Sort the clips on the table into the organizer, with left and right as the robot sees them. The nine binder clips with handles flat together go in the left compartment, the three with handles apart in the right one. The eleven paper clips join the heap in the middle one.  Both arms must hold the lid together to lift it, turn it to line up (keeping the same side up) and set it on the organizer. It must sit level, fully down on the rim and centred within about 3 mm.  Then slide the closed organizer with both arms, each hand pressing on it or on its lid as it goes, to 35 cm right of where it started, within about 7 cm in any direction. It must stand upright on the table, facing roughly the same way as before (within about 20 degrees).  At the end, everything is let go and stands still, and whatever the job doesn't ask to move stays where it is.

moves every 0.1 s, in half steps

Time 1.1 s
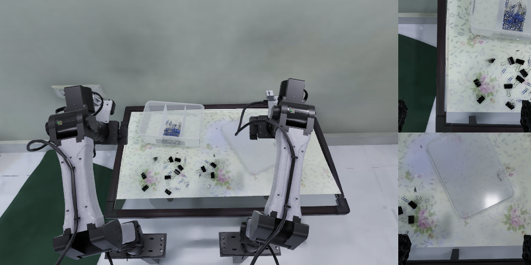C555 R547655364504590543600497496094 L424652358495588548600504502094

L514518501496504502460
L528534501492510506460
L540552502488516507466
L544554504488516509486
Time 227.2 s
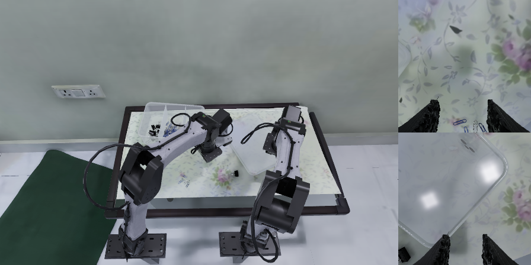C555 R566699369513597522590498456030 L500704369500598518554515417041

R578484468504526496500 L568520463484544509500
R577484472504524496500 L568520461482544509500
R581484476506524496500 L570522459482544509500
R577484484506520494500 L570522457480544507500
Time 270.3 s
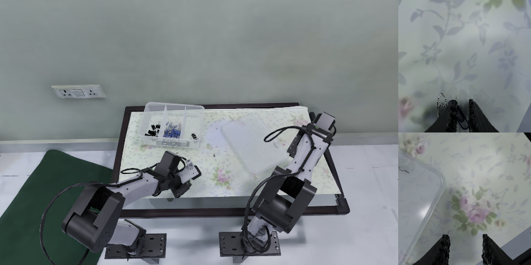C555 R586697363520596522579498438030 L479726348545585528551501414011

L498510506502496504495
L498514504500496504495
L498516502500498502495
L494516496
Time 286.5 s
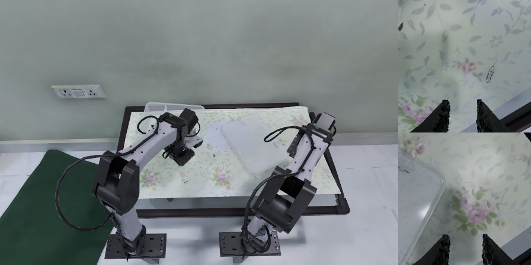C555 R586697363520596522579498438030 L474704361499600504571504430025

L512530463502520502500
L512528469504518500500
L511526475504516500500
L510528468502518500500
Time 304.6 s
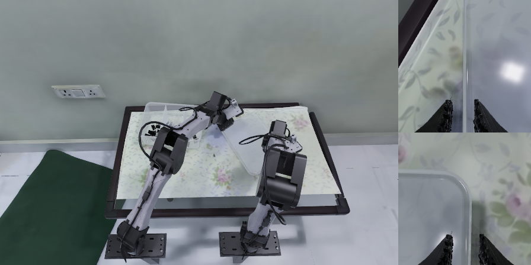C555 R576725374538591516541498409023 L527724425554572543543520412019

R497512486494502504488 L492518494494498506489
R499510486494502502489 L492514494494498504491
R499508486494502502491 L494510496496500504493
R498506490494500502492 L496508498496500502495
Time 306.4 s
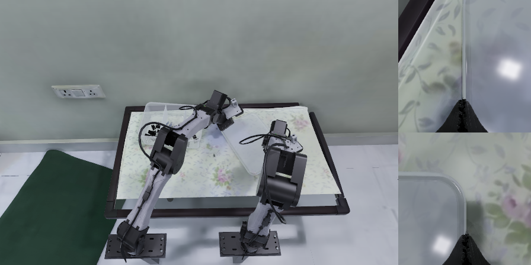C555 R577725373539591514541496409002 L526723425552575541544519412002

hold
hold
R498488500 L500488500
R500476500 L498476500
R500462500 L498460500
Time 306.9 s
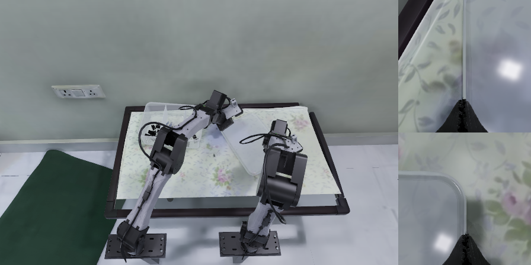C555 R576725373536592512541496409002 L526723425552575541543518412002

R502446500 L498444498
R506448504506500494500 L500446498
R510450508508500490500 L502450502506500496500
R512454511511500488500 L502452504508500496500
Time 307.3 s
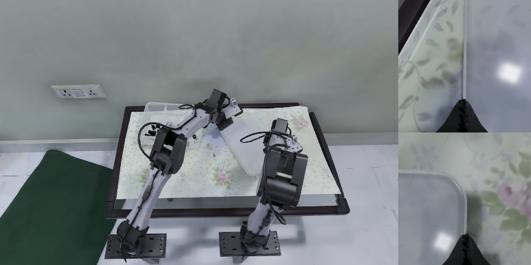C555 R575724371533594509541494409002 L525723424552576539543516411002

R513454513511500488500 L504452504508500496500
R513452515511500488500 L502452504508500496500
R513452515513500489500 L502452504508500496500
R509434512513500489500 L498430502510500496500
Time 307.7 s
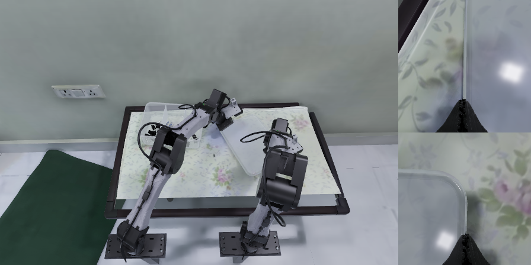C555 R575722370533594509541494409002 L525722424552576538543516411002

R507418512513500489500 L496410500510498496500
R502404508510500490500 L488390495508498498500
R496402500506498490500 L480386489506498500500
R488406501504496492500 L471376487504496502500
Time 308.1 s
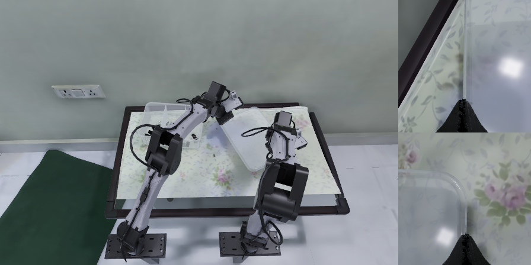C555 R574710370534593512541497409002 L525710423554574541543517412002

R484408505502494492500 L461366486502494502500
R477424515502490492500 L447376487502488502500
R473442519500486492500 L437392487502486502500
R469464525496484494500 L427418485500482502500
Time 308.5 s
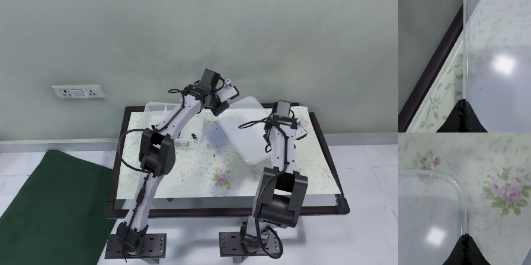C555 R569696373534592517546500411002 L517691423551573544547519414002

R467476530496480494500 L421440484500478502500
R464488538496478494500 L417466486500474502500
R462500544496476494500 L414478490500474500500
R461506556498474492500 L416482498504472500500
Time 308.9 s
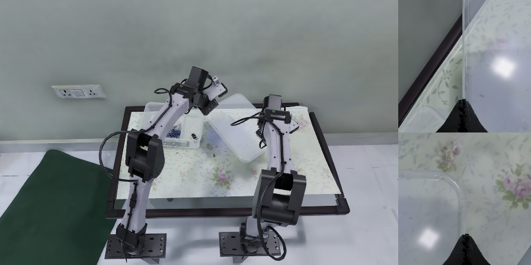C555 R562692375532593519555498417002 L504687419545576547557517419002

R461508564500474492500 L416484504508472500500
R459508566502474492500 L416484504508472500500
R459508570504474492500 L416482504510470500500
R457506572504474492500 L416480504510470500500
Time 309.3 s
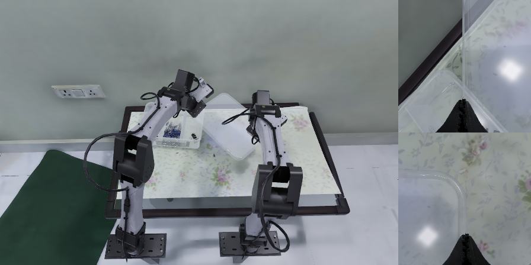C555 R554692381529593522566497425002 L490688417539577552566516427002

R454506574504472494500 L414482504512470501500
R450506578506472494500 L414484506512470501500
R448508576506472494500 L414486504512470501500
R444510577506472496500 L412486504512470503500
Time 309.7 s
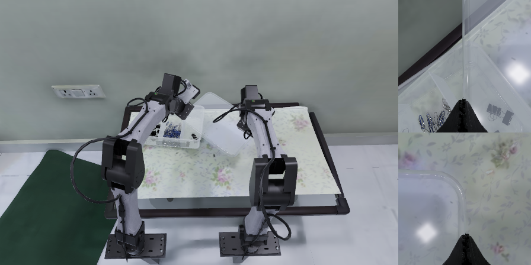C555 R545692388527593525575496434002 L477688415531577556576515437002

R442510579506472496500 L412488504512470503500
R438508581506472496500 L410488504512470505500
R434510581506472496500 L410490502512470505500
R432510579506472498500 L410490500512470505500
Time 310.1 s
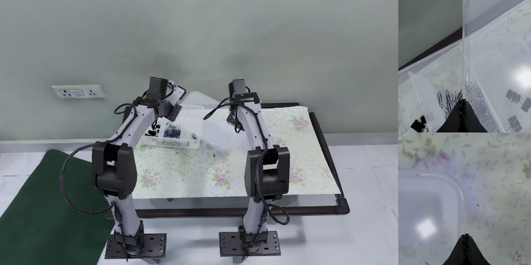C555 R537692396524593529583496445002 L466688413524576560584515447002

R430512577506472498500 L412494496510470504500
R428512575506472498500 L414496496510470506500
R428512573504472498500 L414498494508470506500
R427512571504474500500 L416500494508470506500
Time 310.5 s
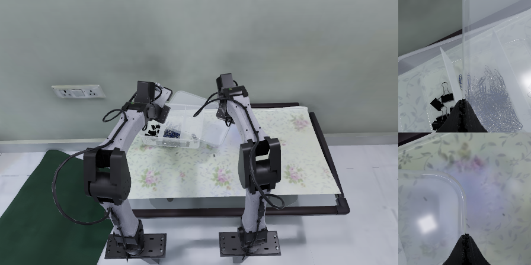C555 R525691405519592533591496459002 L452688411514575564591515462002

R425514571504474500500 L416500492506470506500
R423516568504474500500 L416502490506470508500
R421516568504474500500 L416504490506470508500
R421518564504474500500 L420510488506472508500
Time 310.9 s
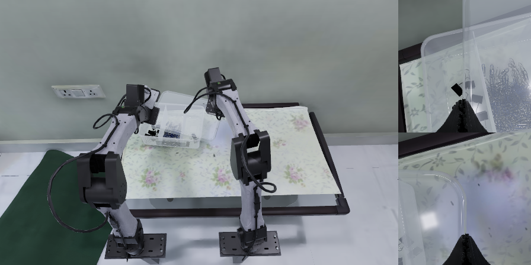C555 R515691412516592535595495470002 L443688409507575566595516473002

R425518561504476502500 L426512489504474508500
R440520551504480502500 L440512491504478508500
R448522546504484502500 L452516494504482508500
R454524542504486502500 L458518494502484508500
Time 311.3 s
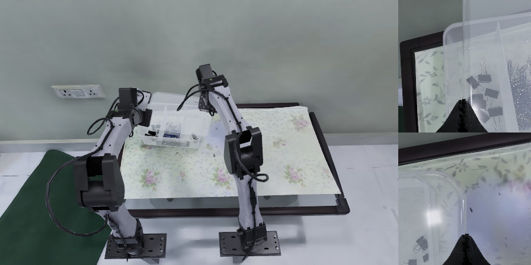C555 R506691417512592536598496479002 L434690407500574567597515483002

R454524540504486502500 L458518494502486508500
R456524538504488502500 L460516494502486508500
R464522532504490502500 L468514494502488510500
R471524529504492502500 L474516497502490510500
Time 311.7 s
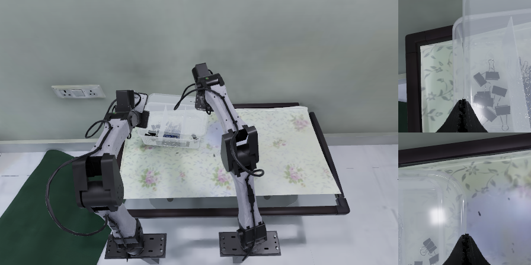C555 R503692419510593536598496483002 L431692407498575566598515486002

R475528527504494502500 L478518497502492510500
R475532527504494502500 L478522497504492510500
R473536529504494502500 L476524497502492510500
R473536529506494502500 L476522499502492510500
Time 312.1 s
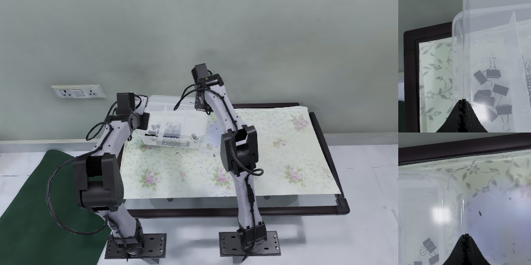C555 R503693419511593536599495484002 L431694406498575566598515487002

R475532529506494502500 L476514501502492510500
R475530529506494502500 L478510501504492510500
R477530527506494502500 L478512501502492510500
R477530527506494502500 L478510501502492510500
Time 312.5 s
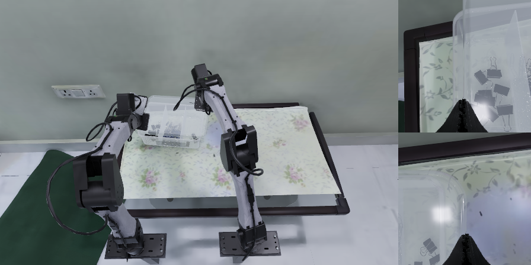C555 R502693419510593536599495484002 L431695406497574567598515487002

R477530527506494502500 L478508501502492510500
R479530527506494502500 L480510501502494510500
R485524521506496500500 L486508499502496508500
R491512518 L494502502
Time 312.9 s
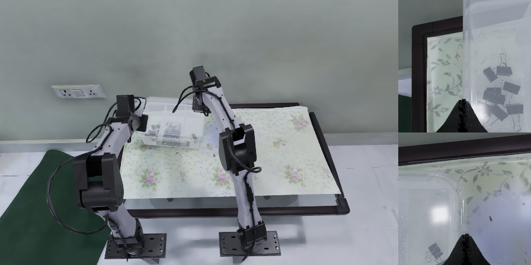C555 R499697421507593536599497487002 L428696406492575566598518491002

R499500514 L498498504
R504494510 L502496506
R506494506 L504498502
R506496502 L504500500
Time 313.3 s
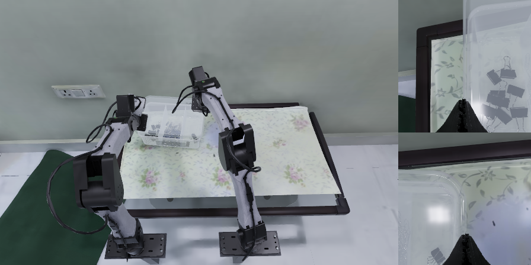C555 R498698422506592538599498488002 L428696406491573567598520492002

R508498500 L504500498
R508496500 L504502498
R506498500 L504502498
R506498500 L504502498
R506498500
R506498500
R506498500
R506498500
R506498500
R504508500 L502506500
R500518498 L500512502
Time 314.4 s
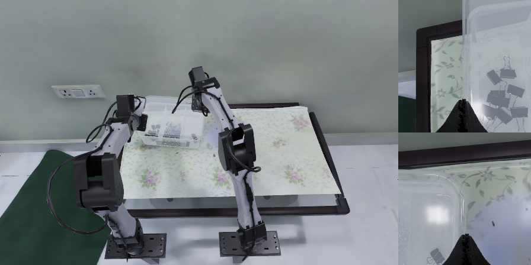C555 R498698422507592538599497488002 L428696406491573567597521491002

R500526498 L500520502
R500524498 L502526502
R500512502 L500522506
R500502504 L500516510
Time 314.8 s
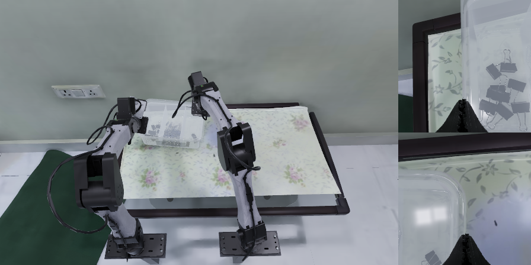C555 R498704422508593537599496488002 L428699405491574566597521490002

R500494506 L499510512
R500492504 L500510510
R500488502 L500508510
R500488502 L500510510
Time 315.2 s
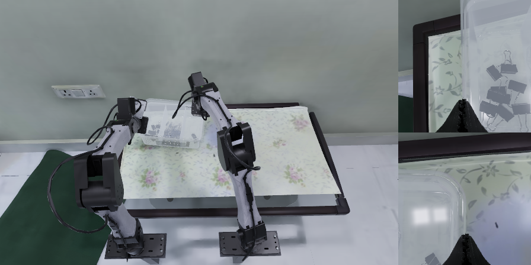C555 R498704422508592537599496488002 L428699405491574567597521490002

R500490502 L500510510
R500490500 L500510508
R498496498 L500510504
R498500498 L498508502
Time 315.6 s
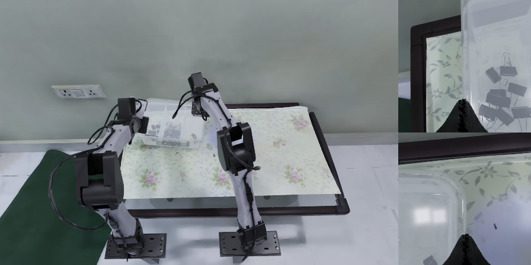C555 R499705422509592538599495487002 L428700406492573567597521489002

R496502498 L498506500
R496504498 L496504500
R494504496 L496500498
R494506492 L496500498
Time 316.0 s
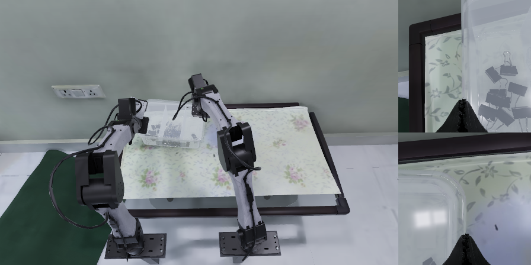C555 R499706422509592539599496487002 L428701406492574567597520489002

R492506490498502504500 L494500496
R491508488 L492500494
R487508485 L488500493
R485508485 L484500493
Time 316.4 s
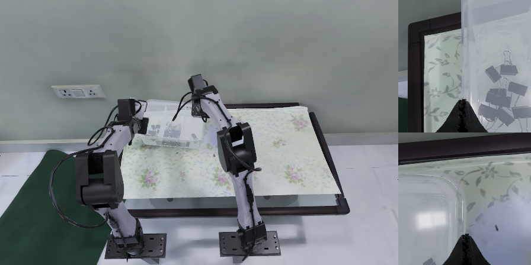C555 R498706422509591540599496487002 L428701406492574567598519490002

R481508485 L482500493
R481508487496502504500 L480502493
R482508489496500504500 L482508493
R484508489496500504500 L486512491
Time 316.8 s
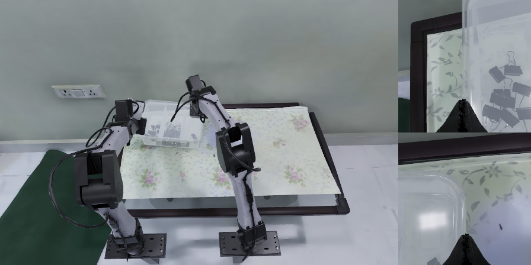C555 R497706422510591540599495487002 L426702406493573568598519490002

R486508491494500504500 L488512491
R488508491494500504500 L490514494
R488508493494500506500 L490518494
R488508493494500506500 L490520494
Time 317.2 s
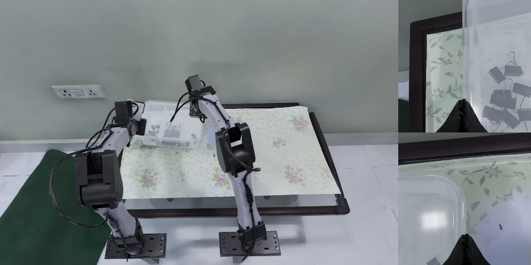C555 R497705422510591541599495487002 L426703406493573568598518490002

R488508493494500506500 L490520494
R488508493494500506500 L492516494
R488508493494500506500 L490514494496498504500
R488508493494500506500 L490512494496498504500
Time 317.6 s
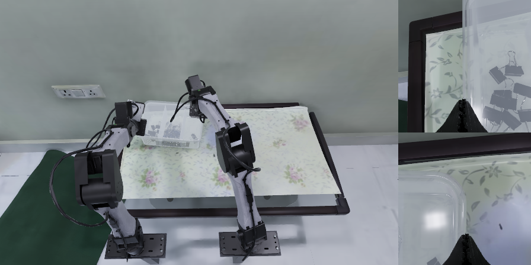C555 R497706422510591541599495487002 L426704406494572569598518490002

R490506494494500506500 L492512494496498504500
R490506494496498504500 L492512492496498504500
R492506494 L492512492496498504500
R492506496 L492510492496498504500
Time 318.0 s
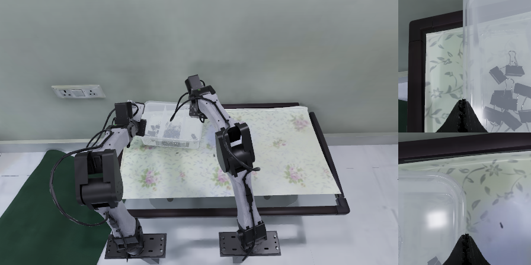C555 R496706422510591540599495486002 L426704406493572569598518490002

R492506496 L494508494496498504500
R494506496 L494508494
R494506496 L496508494
R494506498 L496508494
R494506498 L496508494
R494506498 L496506494
R496504498 L496506496
R496506498 L498506496
R496504498 L498506496
R496504498 L498504496
R496504498 L498504496
R496504498 L498504496
R498504498 L498504496
R498504498 L500504496
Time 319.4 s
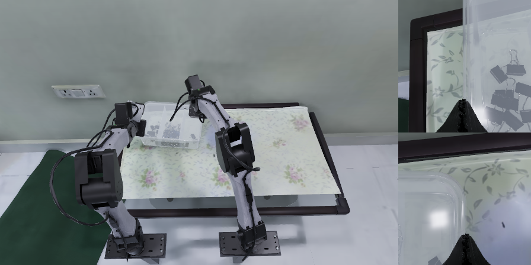C555 R496706421509591539599496486002 L425705406492573568598519490002

R498504498 L500502496
R500504498 L500502496
R500504498
R500504498
R500504498
R502504498
R504504496 L504498498
R504504496498502500500 L504494498
R508504494 L508494496
R512504493 L512496495
R516504493 L516494495
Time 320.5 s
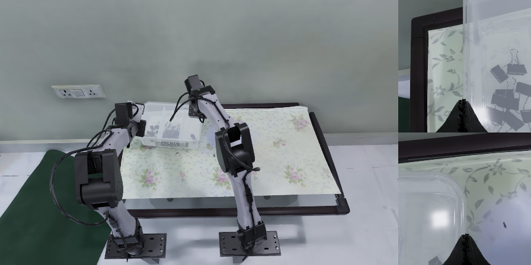C555 R495706421508591540599497487002 L425705406492573568598520491002

R522504491 L516496493
R529504489 L522496491
R535504488 L529496489
R545504486 L539496488
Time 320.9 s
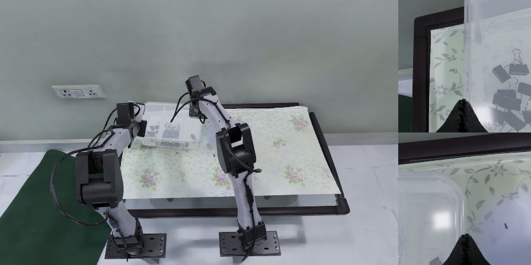C555 R496706421507591541599498487002 L425705406489573568597522492002

R551504482494502496500 L549496486500502494500
R565504481494502494500 L561496487500504492500
R577504482494504492500 L573496487500506490500
R593502480492504490500 L589496490501508486500
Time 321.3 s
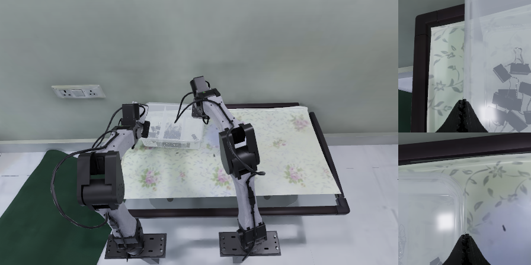C555 R498706421502591542599503489002 L428705404484572567596527495002

R603502481492506490500 L597496491501508484500
R609504481493506488500 L605496491501508484500
R611502481493506486500 L606496493501508482500
R611502481493506486500 L604496493501508482504
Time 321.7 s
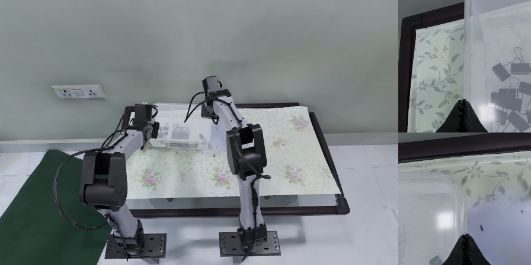C555 R508706421501591542599504489003 L437705404483572567596528495002

R611504481493506486500 L604496495501508482500
R611504481493506486500 L606496499501508482500
R613504481493506484500 L608496501501508482500
R615506481493508484500 L608494505501510480500
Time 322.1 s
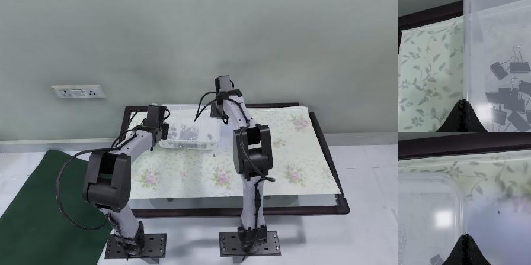C555 R516706421499591541599505491003 L446705402482572567596528495002

R615506483495508484500 L610494509501510480500
R615506483495510484500 L610496509501510480500
R617506484495510484500 L610496509501510482500
R617506484493510484500 L610496509501508482500
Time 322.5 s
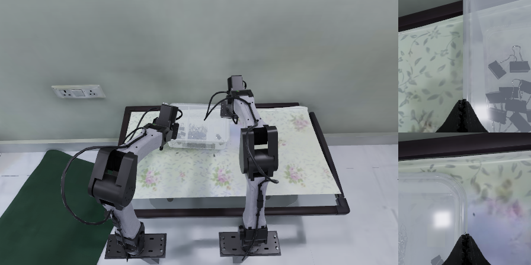C555 R525706421499591541599506491003 L455705403482572567596528495002

R617508484493510482500 L610496509501508480500
R617508484493510482500 L610496509501508480500
R615508485493508482500 L608496509501508480500
R613508485493508484500 L608496509501508482500
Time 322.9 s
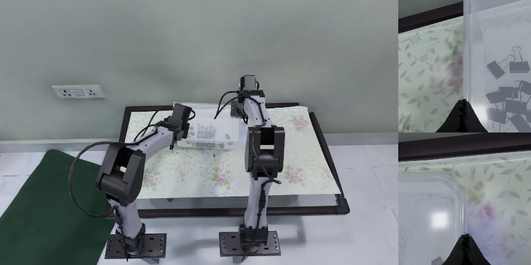C555 R537706421499591541599505490003 L467705404483572567596528494002

R613508487493508484500 L608496509501508482500
R611508489493508484500 L606496507499506482500
R608508493493506484500 L606496507499506482500
R608508495493506484500 L604496507499506482500
